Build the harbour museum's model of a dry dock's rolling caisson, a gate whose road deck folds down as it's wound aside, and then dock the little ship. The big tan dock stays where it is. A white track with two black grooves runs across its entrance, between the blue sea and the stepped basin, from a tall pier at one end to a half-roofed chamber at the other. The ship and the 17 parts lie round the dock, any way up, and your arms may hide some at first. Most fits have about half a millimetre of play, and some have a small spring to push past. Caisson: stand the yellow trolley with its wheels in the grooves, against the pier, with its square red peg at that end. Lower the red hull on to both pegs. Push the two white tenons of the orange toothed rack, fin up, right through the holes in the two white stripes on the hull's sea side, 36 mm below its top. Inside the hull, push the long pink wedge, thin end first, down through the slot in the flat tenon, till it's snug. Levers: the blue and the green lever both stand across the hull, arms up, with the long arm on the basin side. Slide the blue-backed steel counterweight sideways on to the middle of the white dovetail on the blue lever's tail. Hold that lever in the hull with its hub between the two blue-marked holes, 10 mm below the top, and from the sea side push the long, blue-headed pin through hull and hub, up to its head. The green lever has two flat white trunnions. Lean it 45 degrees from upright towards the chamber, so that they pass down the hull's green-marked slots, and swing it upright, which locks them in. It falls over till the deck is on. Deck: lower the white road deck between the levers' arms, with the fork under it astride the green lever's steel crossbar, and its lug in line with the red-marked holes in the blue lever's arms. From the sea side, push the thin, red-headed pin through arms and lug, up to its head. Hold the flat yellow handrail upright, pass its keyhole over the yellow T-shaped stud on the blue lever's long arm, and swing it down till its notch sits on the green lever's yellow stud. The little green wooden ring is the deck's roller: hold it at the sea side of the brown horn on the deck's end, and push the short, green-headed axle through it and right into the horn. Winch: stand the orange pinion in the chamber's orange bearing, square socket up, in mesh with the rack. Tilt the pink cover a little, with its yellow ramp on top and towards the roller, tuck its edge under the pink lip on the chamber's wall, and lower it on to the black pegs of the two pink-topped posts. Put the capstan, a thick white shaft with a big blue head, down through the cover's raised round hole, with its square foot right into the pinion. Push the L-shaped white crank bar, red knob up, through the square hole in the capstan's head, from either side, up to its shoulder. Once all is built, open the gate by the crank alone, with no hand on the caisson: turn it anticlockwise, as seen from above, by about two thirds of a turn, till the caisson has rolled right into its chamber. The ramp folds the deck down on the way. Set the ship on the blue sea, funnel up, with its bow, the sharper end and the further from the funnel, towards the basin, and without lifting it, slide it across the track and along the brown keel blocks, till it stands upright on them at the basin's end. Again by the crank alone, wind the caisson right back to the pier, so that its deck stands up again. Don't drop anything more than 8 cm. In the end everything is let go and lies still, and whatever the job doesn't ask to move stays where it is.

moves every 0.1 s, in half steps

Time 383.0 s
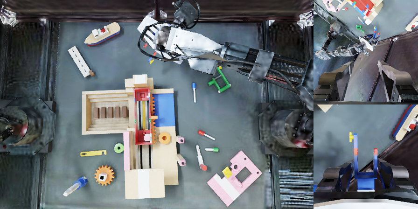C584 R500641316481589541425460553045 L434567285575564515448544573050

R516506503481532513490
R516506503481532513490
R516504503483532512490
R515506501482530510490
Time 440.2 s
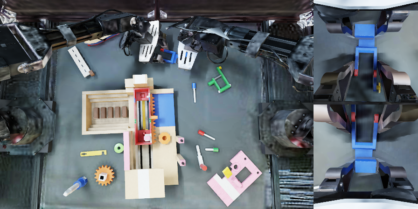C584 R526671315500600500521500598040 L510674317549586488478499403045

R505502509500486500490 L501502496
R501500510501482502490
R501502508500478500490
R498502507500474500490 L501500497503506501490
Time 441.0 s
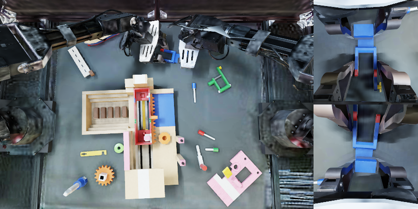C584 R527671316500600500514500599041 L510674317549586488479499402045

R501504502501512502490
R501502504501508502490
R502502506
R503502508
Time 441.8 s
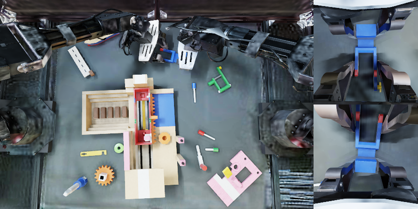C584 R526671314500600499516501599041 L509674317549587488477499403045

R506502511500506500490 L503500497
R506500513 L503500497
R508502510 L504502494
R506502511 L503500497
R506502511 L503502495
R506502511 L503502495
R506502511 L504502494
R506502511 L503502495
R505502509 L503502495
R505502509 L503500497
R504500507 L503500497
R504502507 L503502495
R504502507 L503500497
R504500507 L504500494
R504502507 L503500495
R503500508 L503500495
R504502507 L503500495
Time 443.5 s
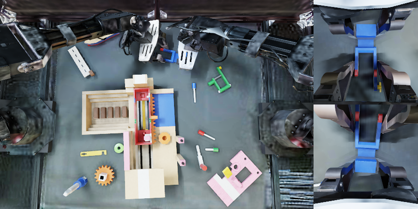C584 R526671315500600499517501599041 L509674317549587488477499403045

R503500508 L502500493
R502500506 L502500493
R502500506 L502500493
R503500508 L503500495
R502502506 L502500493
R502500506 L501502496
R502500506 L501502496
R502500506 L502502493
R502500506 L500502494
R503500503 L500502494
L500502494
L500502494
L502502493
L500502494
L500502494
L500502494
L500502494
R501502497500504500490 L500502494
R500502494500508500490 L500502494
R498502488500512500490 L500502494
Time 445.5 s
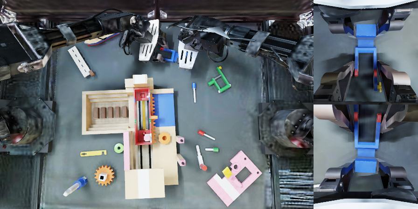C584 R526671315500600499519501598041 L510674318549586489478500403045

R497502484500512500490 L501502491
R497500484500502500490 L501500496
R495500485500492500490 L501502496
R496500487500486500490 L502502493
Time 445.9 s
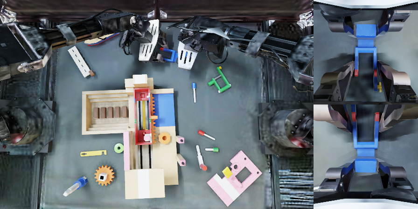C584 R526671315500600500523500597040 L509674318549586488477500403045

R494500487500482500490 L501502496
R494500487500482500490 L502502493
R492500488500480500490 L502502493
R491500486500486500490 L501502496
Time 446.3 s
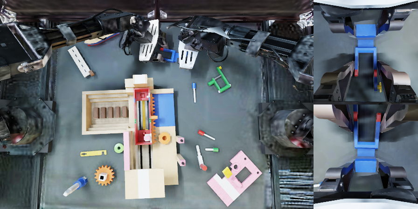C584 R526671315500600500518501598040 L510674318549586488479499402045

R492502484500492500490 L501502496
R493500485500498500490 L500502494
R493500485500500500490 L502502493
R492500484 L500502494
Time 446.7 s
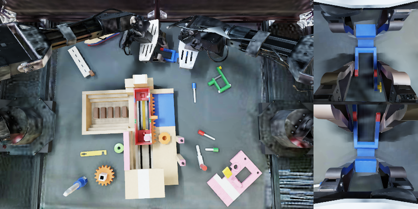C584 R526671315500600500519500598040 L510674318549586488479499402045

R493500485 L500502494
R492500484 L500502494
R492500484 L502502493
R492500484 L502502493
R492500484 L501502496
R492500484 L501502496
R492500484 L501502496
R496500487 L502500493
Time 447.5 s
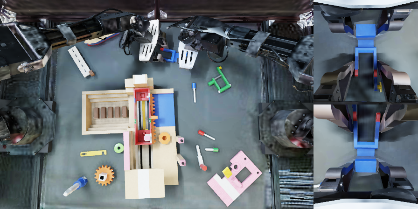C584 R526671315500600500519500598040 L510674318549586488478499402045

R494500487 L501500496
R494500489 L501500496
R496500489 L501500496
R494500489 L501500496
R494500489 L501500496
R494500489 L501500496
R494500489
R494500489
R495500491
R497500492
R496500493
R496500493
R496498493
R496498495
R496498495
R496500495
R496500495
R496500495
R496500495
R497500492500502500490
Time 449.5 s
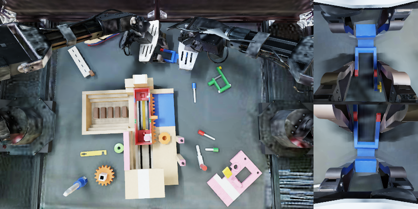C584 R526671314500600500519500598040 L510674317549586488478499403045

R496500489500508500490
R498500488500510500490
R499500490500512500490
R499500498501504502490
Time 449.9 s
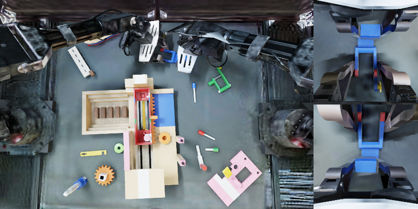C584 R526671312500600500522500598040 L510674317549586488477499403045

R499500504501496502490
R500500506501490502490
R499500509500490500490
R499500509500488500490
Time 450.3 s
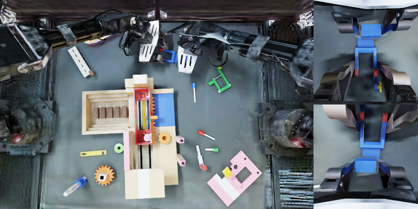C584 R526671311500600500519500598040 L510674317549586488477499403045

R497500509500484500490
R496500508501490502490
R496500508501498502490
R498500507500502500490
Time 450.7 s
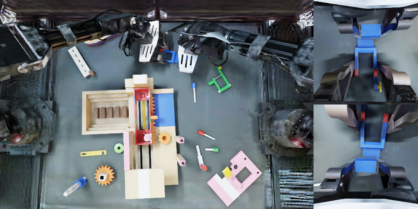C584 R526671311500600499516501599040 L510674317549586488478498402045

R498500507502506499490
R498500507503506501490
R499500509
R499500509
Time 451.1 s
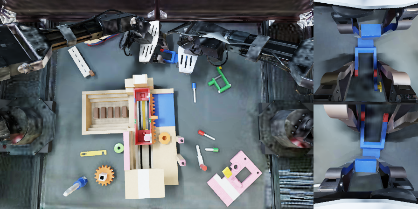C584 R526671311500600499517500598040 L510674317549586488477499403045

R501500508
R501500508
R499500509
R501500508
R498500507
R501500508
R498500507
R500500506
R501500508
R499498509
R501500508
R501500508
R500500506
R501500504
R499500498500500500490
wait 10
R500500500500500500521
R500500500500500500521
R500500500500500500518
R504500505
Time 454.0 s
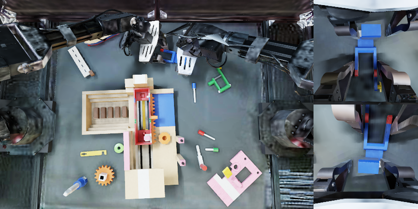C584 R525671310500600499516501599060 L510674317549586488477499403045

R505498509
R506498511
R506498511
R505498509
R506498511
R506498511
R505498509
R505498509
R506498511
R506498511
R506498511
R506498511
R505498509
R503498508
R503498508
R503498508
R503498508
R503498508
R503498508
R502498506
R501498504
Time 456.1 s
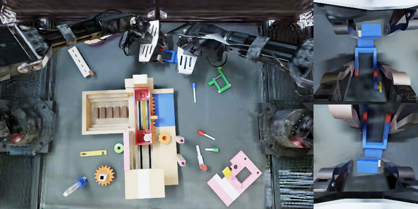C584 R525671311500600499517501599060 L510674317549586488477499403045

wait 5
R499504503
R499504504500504500500
R499508504
R499512504500506500500
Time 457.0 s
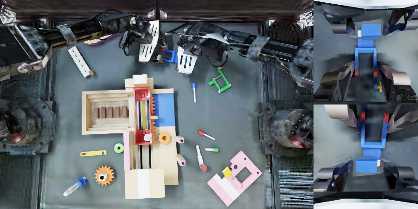C584 R526671311500600500519500598060 L510674317549586488477499403045

R499514504
R501516504
R503516501497504499500
R503518501
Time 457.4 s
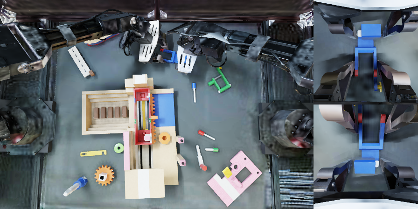C584 R525671312499600500521500598060 L510674317549586488477499403045

R502518499
R502514499
R499512498
R501512497
R499512498
R499512498
R499512498
R499512498
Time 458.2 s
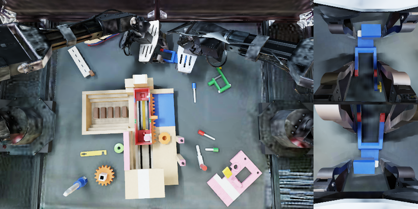C584 R526672312499600500521500598060 L510674317549586488477499403045

R499512498
R500508500
R498504501
hold
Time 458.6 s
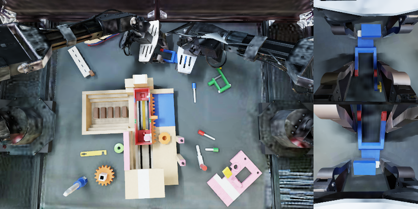C584 R526673312500600499522501598060 L510674317549586488477499403045

hold
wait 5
R500500500502500499460
R500500500500500500460
R499500496500500500460
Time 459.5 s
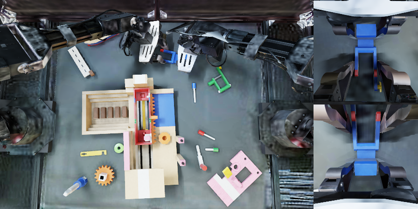C584 R526674313500600500523500597040 L510674316549586487477499403045

R497500491500498500461
R497500492500498500461
R497500492500498500461
R497500491
R497500491
R497500491
R497500491
R497500491
R497500491
R499500492
R499502492
R497500492
R497500492
R497500492
R499502490
R497500492
R497500492
R499502490
R499500492
R499500492
R497500492
R497500492
R499500490
R499502492
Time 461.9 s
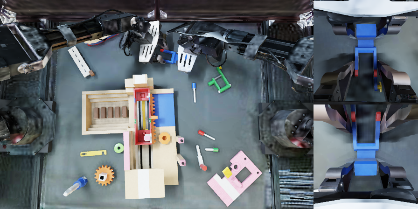C584 R526674313500600500523500597040 L510674316549586487477499403045

R499500492 L500500500500500500514
R497500492 L500498500500500500507
R499500492 L500498500500500500505
R502502493 L502502493
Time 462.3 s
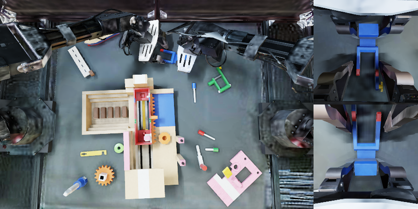C584 R526674313500600500523500597040 L509674317549587488477499403052

R500500494 L502500493
R500500494 L502502493
R500500494 L502500493
R500500494 L502500493
R500502494 L502500493
R500500494 L502500493
R500500494 L502500493
R500500494 L502502493
R500500494 L502500493
R500500494 L502500493
R500500494 L502500493
R500500494 L502502493
R500500494 L502502493
R500500494 L502500493
R500500494 L494488496
R500500494 L489476497
R501500496 L483466499
L482454502
L482444504501502497500
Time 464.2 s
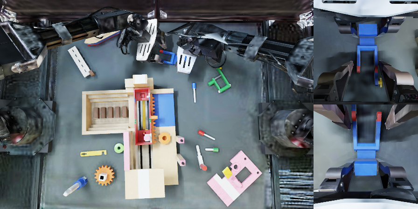C584 R526674312500600500522500598040 L507670317548587487477498403052

L484434501503504497500
R504500505 L484420495504506494500
R504500505 L487414479505510496500
R504500505 L491420473503510497500
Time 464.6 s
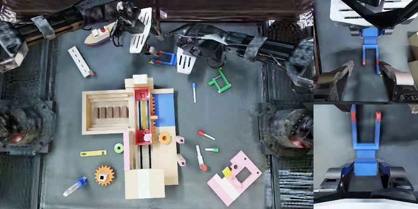C584 R525674312500600500522500598040 L504659319550586489477501403052

R504500505 L487422473505510496500
R504500505 L482420472505510496500
R502500506 L480414473505510496500
R502500506 L488442477501508497500
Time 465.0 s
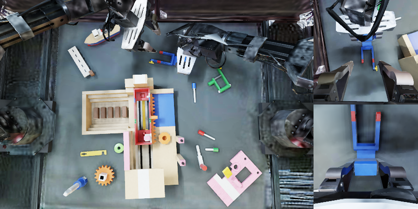C584 R525674312500600500522500598040 L501644317552585490472506404052

R502500506 L485446473502508499500
R502500506 L477438470504508499500
R502500506 L474422467506510498500
R502500506 L484446472503508497500
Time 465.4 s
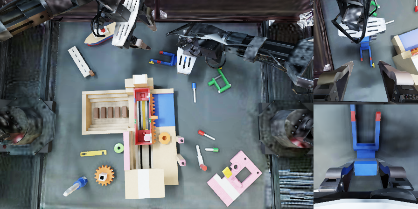C584 R526674312500600500522500598040 L497635315553585491470509405052

R504492505 L480450473504508499500
R504484505 L473444469504508499500
R506474506 L467430465506510498500
R503476508 L478452472504508499500
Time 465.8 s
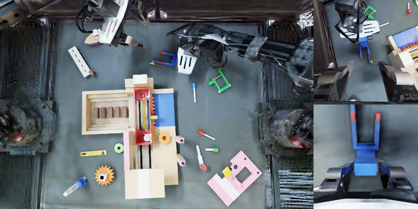C584 R526673311501600499522501598040 L492623312554584493468513406052

R501470510 L475456470503508501500
R503468509 L469450464503508501500
R503462509 L461438460506508500500
R502470512 L475458468504508499500
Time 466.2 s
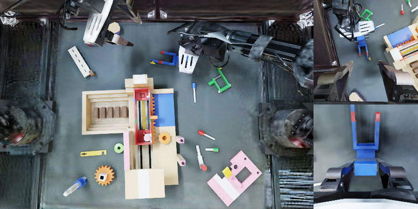C584 R527669311501600499521501598040 L487614308555583494465517408052

R501470510 L473462469504508501500
R504468511 L465460465503508501500
R502462512 L456446458504508501500
R500468513 L470466468503506501500
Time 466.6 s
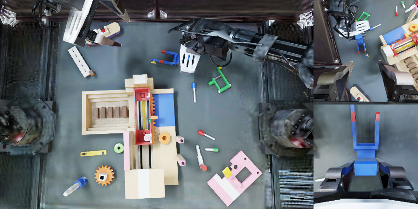C584 R528666310502600499521501598040 L480605304556583496464520409052

R499472509498502507490 L468470467505506503500
R497472505494502508490 L462468462505508503500
R497468505493502511490 L454456456505508503500
R499472509497502509490 L468474468503506501500
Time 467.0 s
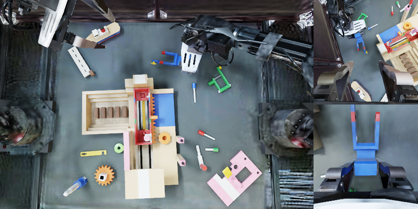C584 R528664308499600494520506598040 L473597299556583499462524411052

R497472505494500513490 L466478467503506503500
R496472499490500514490 L458476462503506503500
R496472495489500516490 L449466454505508503500
R500478500493502511490 L466480469503506503500
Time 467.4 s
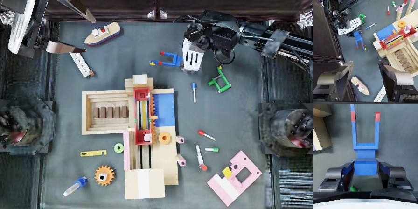C584 R527661307493599488517513598040 L466590295557582501461528412052

R497478499492502513490 L466484467503506503500
R496476495490500514490 L458486462504506505500
R496472495487500517490 L445476455506506504500
R494468494487500519490 L443478456506506504500
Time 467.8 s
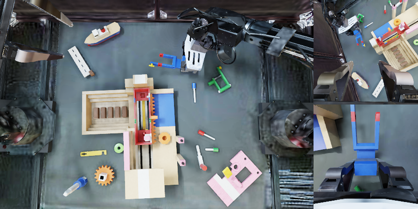C584 R525659304486597480513522597040 L456583288557582505460533414052

R492466494486500522490 L442482454506504504500
R494468496488500521490 L451488460504504505500
R492462494489500523490 L451492460504504507500
R487456494487500525490 L449496460504504507500
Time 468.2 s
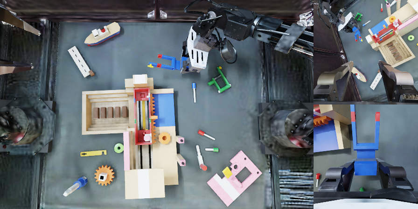C584 R524655301477593473508530595040 L447578282558581509460538416052

R491466499492502520490 L467502471500504506500
R492464501491502522490 L473506475500504506500
R489460499489500525490 L473508477500504506500
R491464503492502520490 L479510482500504506500
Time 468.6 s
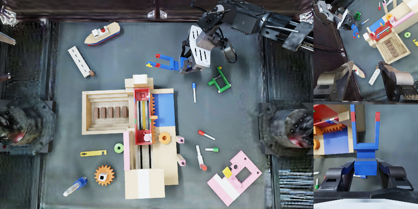C584 R522650299466588465501537593040 L439576277558580512460541418052

R491464503494504519490 L485512486498504507500
R490462501494502521490 L490516489496504508500
R491460503495502523490 L492514490496504508500
R496472508496504514490 L499516496496504508500
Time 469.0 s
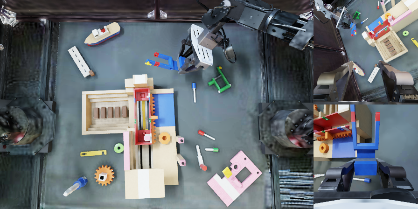C584 R520645297457582461496541591040 L435575274558580514460543419052

R497474509496504512490 L504518499496504508500
R494474508498504513490 L507518502496504506500
R494472508496504514490 L509518501494504506500
R495472510498504513490 L509520501494504506500
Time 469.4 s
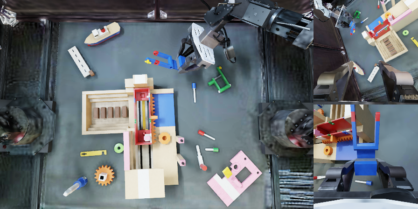C584 R519642297453579460493542590040 L434575274558580514461543418052

R495472510498504513490 L511518501494504506500
R497474509498504513490 L511518501494504508500
R497480511497504509490 L511518503496504508500
R501486510497504505490 L511518501496506506500
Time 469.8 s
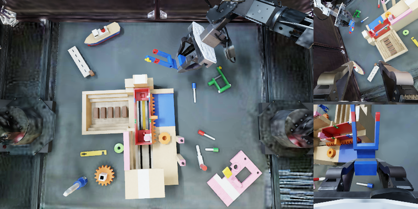C584 R519640297449575458490543590040 L434575274557580515462543418052

R499488511499504504490 L513516500496506506500
R500490513501506504490 L512516498496506506500
R500490513501506504490 L513516500494506506500
R500490513 L513516500494506506500
